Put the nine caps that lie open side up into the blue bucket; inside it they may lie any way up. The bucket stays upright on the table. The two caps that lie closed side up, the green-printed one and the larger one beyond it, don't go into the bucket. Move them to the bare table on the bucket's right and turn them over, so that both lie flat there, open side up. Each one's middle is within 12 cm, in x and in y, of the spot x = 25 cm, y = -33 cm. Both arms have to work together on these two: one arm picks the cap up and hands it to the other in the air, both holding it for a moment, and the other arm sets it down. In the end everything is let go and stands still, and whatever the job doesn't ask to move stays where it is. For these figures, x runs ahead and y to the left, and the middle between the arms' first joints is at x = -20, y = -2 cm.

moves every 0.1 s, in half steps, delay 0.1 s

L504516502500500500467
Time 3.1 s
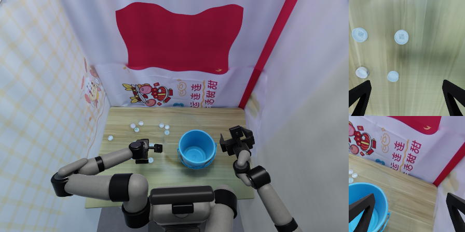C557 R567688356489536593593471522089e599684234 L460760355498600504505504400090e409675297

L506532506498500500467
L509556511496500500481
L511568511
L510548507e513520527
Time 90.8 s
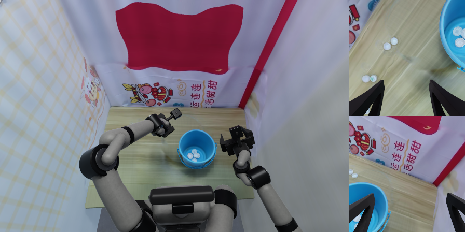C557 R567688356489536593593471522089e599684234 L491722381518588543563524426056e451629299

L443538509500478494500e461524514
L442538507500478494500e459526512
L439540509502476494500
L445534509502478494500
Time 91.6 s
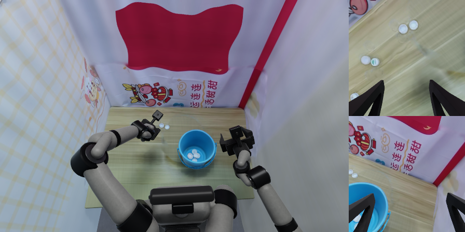C557 R567688356489536593593471522089e599684234 L469737384511586550582520447056e440638304

L437540509502474494500
L438538507500476496500e465532508
L438540505500476494500e463534508
L437540509502476494500
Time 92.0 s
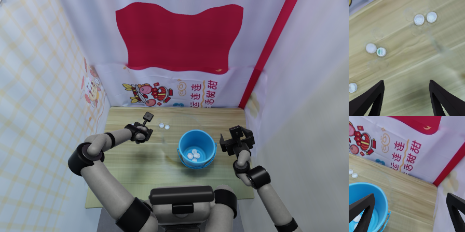C557 R567688356489536593593471522089e599684234 L458744385506586551590517460056e436643306

L441534511502478496500
L442536507502478496500
L438540507502474494500
L438540505500476494500
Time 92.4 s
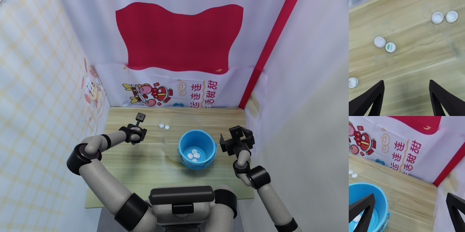C557 R567688356489536593593471522089e599684234 L448750389502584555595515473056e432648308

L438542503500476494500
L436542504502474494500
L442540503500476494500
L440540503500476496500e476538505
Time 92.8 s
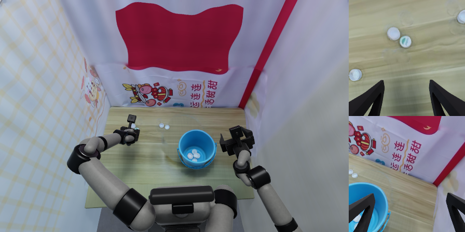C557 R567688356489536593593471522089e599684234 L436759390497584555598512487056e428654310

L438540507502474494500e476540505
L440538505502476496500
L438540501500476496500
L439538509502476494500
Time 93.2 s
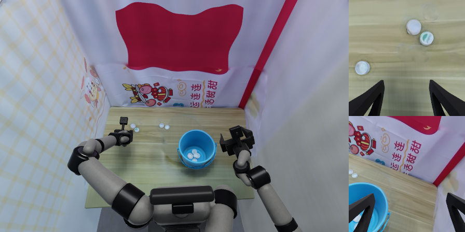C557 R567688356489536593593471522089e599684234 L426766391491583555600509502056e425661312

L444534507502478494500
L446540503502478494500
L446542507502476492500
L446538505502478494500
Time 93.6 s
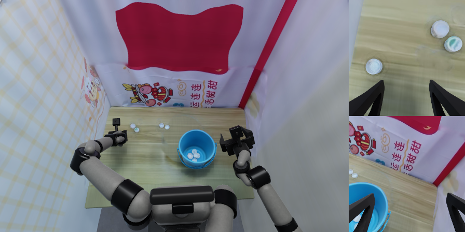C557 R567688356489536593593471522089e599684234 L413772394485582555598507518056e424667314

L450538503500480494500
L458536506502480492500
L460534506502482494500
L472530500500486494500
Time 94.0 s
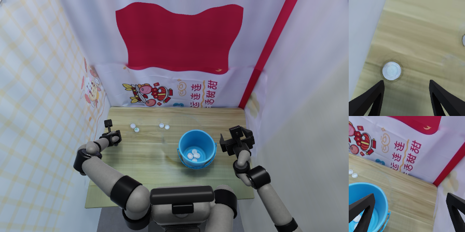C557 R567688356489536593593471522089e599684234 L402779395480582553595503531056e423674316

L480522503500490496500
L484518503500492496500e490524499
L486516501500494496500e488522497
L482518491498494500500
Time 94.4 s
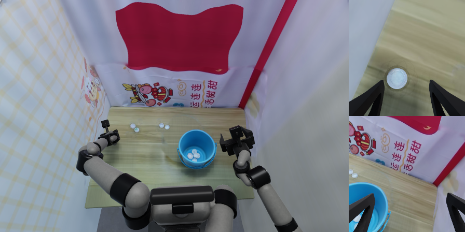C557 R567688356489536593593471522089e599684234 L402781398481581555594499534056e423678317

L475516487496494502500
L478512491498494500500
L486508497
L490508499
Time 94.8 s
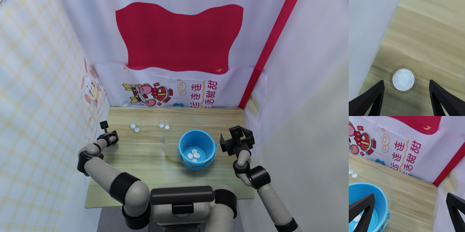C557 R567688356489536593593471522089e599684234 L397784396478582553593501537056e422680317

L488508499500496498500
L492506500
L502506498
L504506498
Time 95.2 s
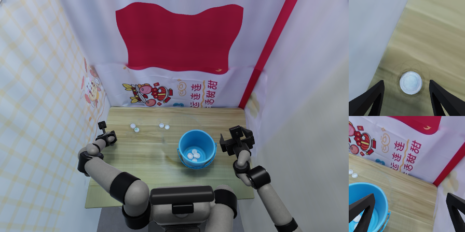C557 R567688356489536593593471522089e599684234 L395784396477582553592501538056e422682317

L504504498
L504504498
L504502498
L502502498
L506514502
L508524504
L510528505
L508520504
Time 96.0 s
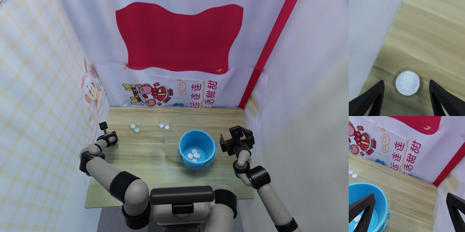C557 R567688356489536593593471522089e599684234 L396788396478583552592501539056e423684318

L502512506
L498508506
L498510506
L498508506
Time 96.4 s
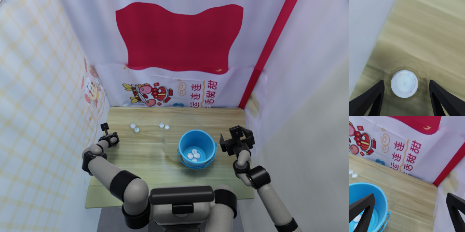C557 R567688356489536593593471522089e599684234 L396791397478583552592500539056e424686319

L500506506502500500492
L498506506502500502492e496512498
L498506504502500502488e494512498
L494506496500500502493
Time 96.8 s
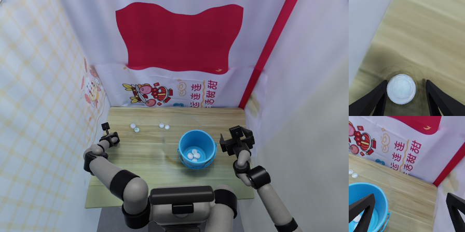C557 R567688356489536593593471522089e599684234 L399792399480582554592498538043e424688320

L490504491498500502476
L488500493498500504480
L490500495498500504489
L490500495500500502489
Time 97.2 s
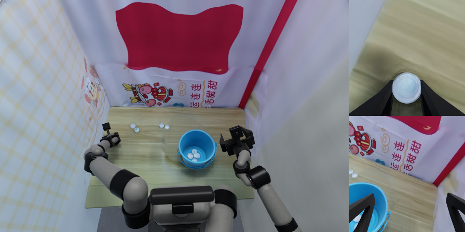C557 R567688356489536593593471522089e599684234 L398793399480582553592498538033e424689320

L490500495500500502489
L494500496
L496500498
hold
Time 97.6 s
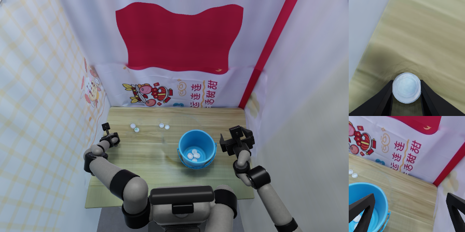C557 R567688356489536593593471522089e599684234 L398793399479582553592499538033e424688320

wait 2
L504480498
L510462499
L534440496500512504490
L554428493498522508490
